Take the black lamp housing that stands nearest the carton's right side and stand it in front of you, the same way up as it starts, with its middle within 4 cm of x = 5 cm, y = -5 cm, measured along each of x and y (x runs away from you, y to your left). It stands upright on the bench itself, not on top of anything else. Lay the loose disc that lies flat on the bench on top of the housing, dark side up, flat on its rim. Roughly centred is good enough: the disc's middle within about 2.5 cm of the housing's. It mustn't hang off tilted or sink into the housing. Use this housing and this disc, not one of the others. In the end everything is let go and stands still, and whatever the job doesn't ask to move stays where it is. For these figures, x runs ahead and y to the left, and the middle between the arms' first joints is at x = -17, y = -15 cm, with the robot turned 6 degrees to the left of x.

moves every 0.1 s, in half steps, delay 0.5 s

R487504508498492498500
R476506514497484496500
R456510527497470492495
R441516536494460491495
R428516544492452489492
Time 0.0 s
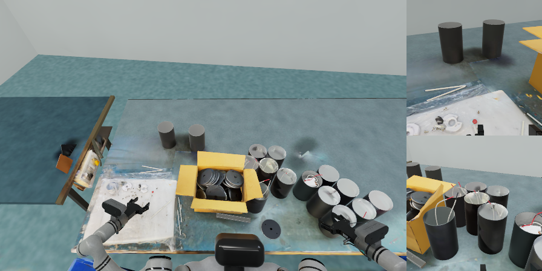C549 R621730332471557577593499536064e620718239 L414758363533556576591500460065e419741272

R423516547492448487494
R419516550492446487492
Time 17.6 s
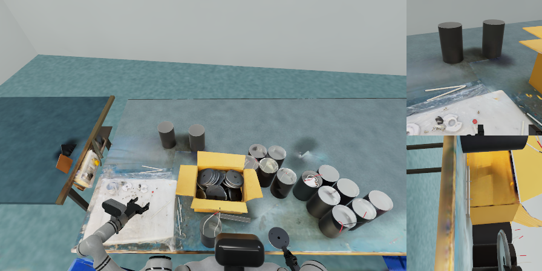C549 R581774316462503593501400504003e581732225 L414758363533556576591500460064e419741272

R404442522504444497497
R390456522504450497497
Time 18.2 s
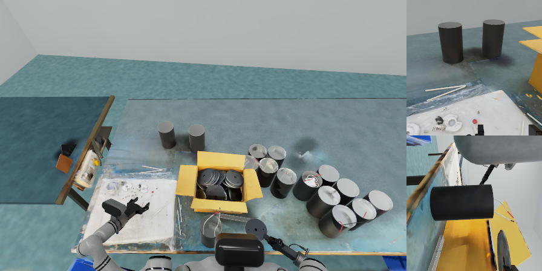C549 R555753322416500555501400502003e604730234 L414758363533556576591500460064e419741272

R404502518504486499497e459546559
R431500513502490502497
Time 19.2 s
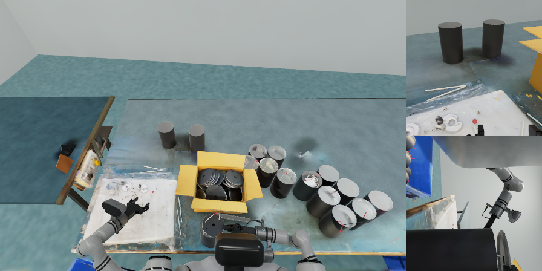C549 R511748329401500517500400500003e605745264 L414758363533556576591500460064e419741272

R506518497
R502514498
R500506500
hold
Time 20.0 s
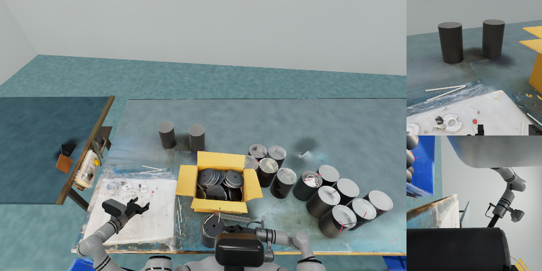C549 R512752329402500517500400500003e604745264 L414758363533556576591500460064e419741272

R508500499500500500520
R512500498500500500513
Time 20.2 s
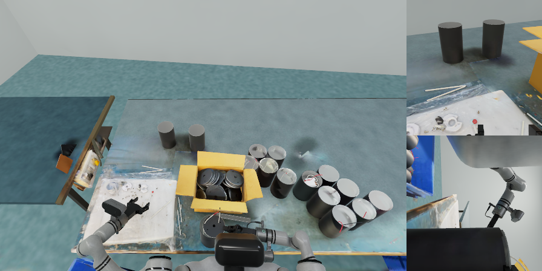C549 R512752329402499517500400500003e604745264 L414758363533556576591500460064e419741272

R528500495500500500509
R539500494
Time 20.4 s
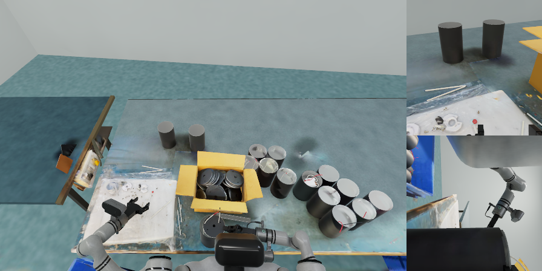C549 R512752329402499517501400500004e604745264 L414758363533556576591500460064e419741272

R559502490
R573502488
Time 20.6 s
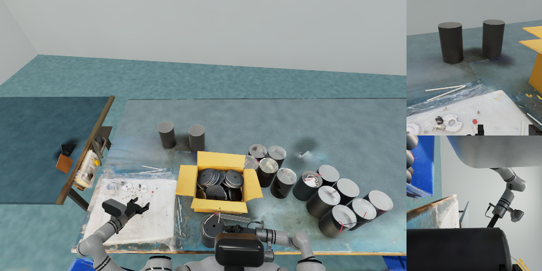C549 R513752329401499517501400500015e604745264 L414758363533556576591500460064e419741272

R561504490
R543502491
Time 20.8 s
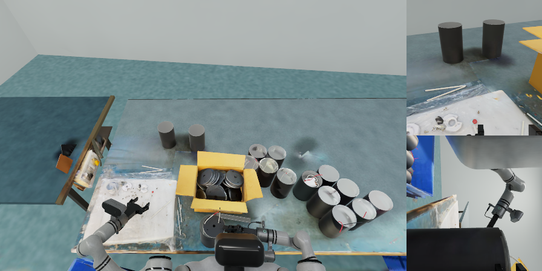C549 R514752328401499517501400500024e605744263 L414758363533556576591500460064e419741272

R521500494
R508500499
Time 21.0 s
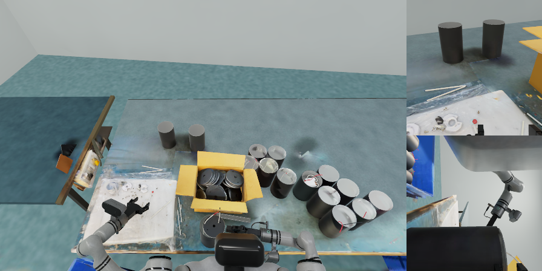C549 R519751328401499517501400499026e607743263 L414758363533556576591500460064e419741272

hold
hold
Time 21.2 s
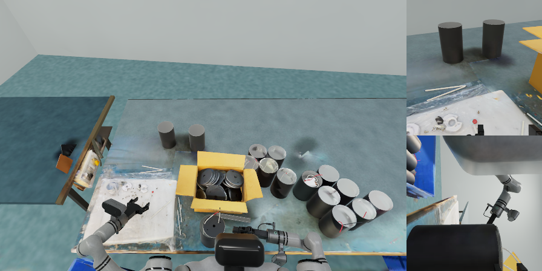C549 R526752327401499517501400500026e609741261 L414758363533556576591500460064e419741272

hold
hold
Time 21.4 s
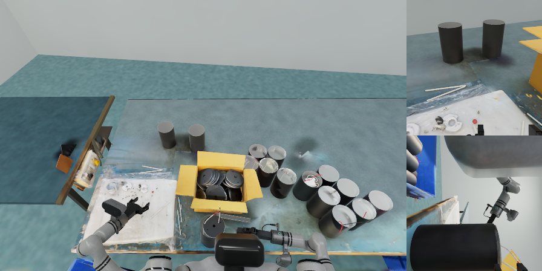C549 R529752326401499517501400500026e611740261 L414758363533556576591500460064e419741272

hold
hold
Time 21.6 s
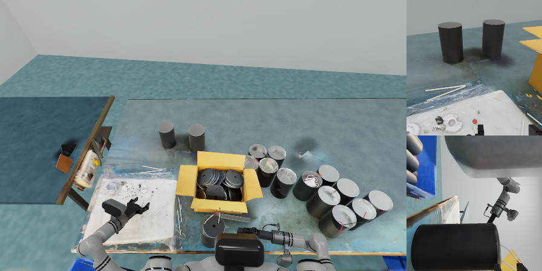C549 R530752326401499517501400500026e611740261 L414758363533556576591500460064e419741272

hold
hold
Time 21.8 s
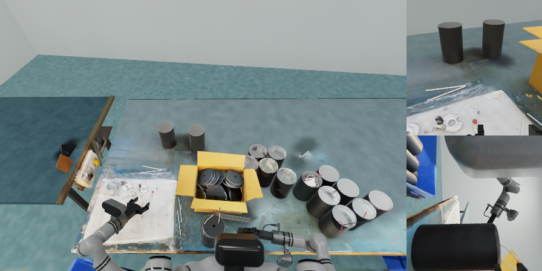C549 R530752326401499517501400500026e611740261 L414758363533556576591500460064e419741272

hold
hold
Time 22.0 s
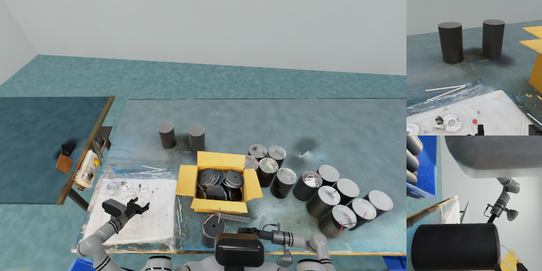C549 R530752326401499517501400500026e611740261 L414758363533556576591500460064e419741272

hold
hold
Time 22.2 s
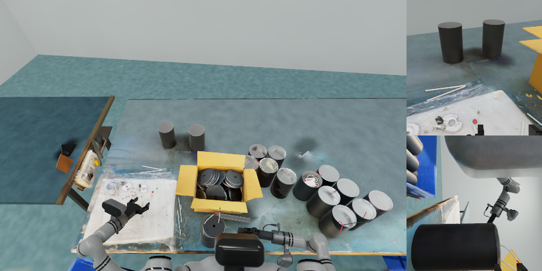C549 R530752326401499517501400500026e611740261 L414758363533556576591500460064e419741272

done
